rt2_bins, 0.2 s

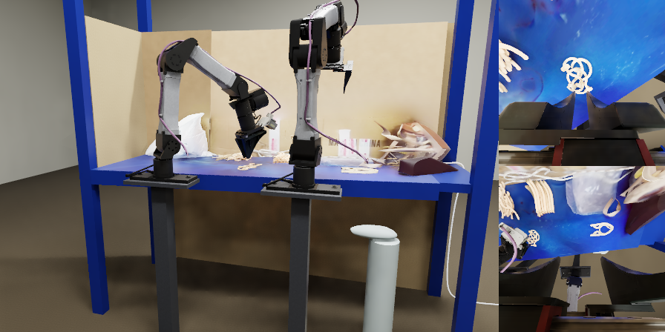R 279 -277 293, 45 -1 -89, -2 -100 0, 87. L 243 14 55, 23 -22 -95, -69 -73 0, 23. Camera -1009 -361 268, 94 28 -19, 28 -96 0

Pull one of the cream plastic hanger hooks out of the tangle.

0 128 128 128 128 128 128 0 126 127 125 127 128 111 191
